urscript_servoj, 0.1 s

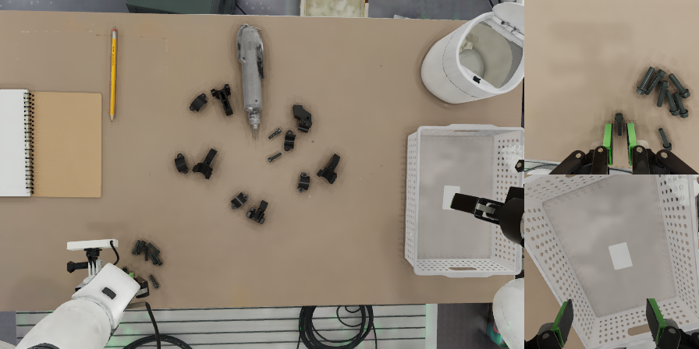R joints 2 -13 -4 -137 -1 125 18, 461 -429 127, 0 0 -100, -30 -95 0, 83. L joints -26 -20 -5 -162 -2 143 -35, 308 228 16, 0 0 -100, 13 -99 0, 15. Camera 557 -4 803, -5 -6 -100, 0 -100 6
servoj([0.0415, -0.2302, -0.0697, -2.3980, -0.0118, 2.1760, 0.3093]) # right
rq_move(1) # right
servoj([-0.4510, -0.3504, -0.0920, -2.8293, -0.0338, 2.4871, -0.6161]) # left
rq_move(208) # left

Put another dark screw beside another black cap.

rq_move(0) # right
servoj([-0.4494, -0.3375, -0.0940, -2.8341, -0.0319, 2.5067, -0.6192]) # left
rq_move(212) # left
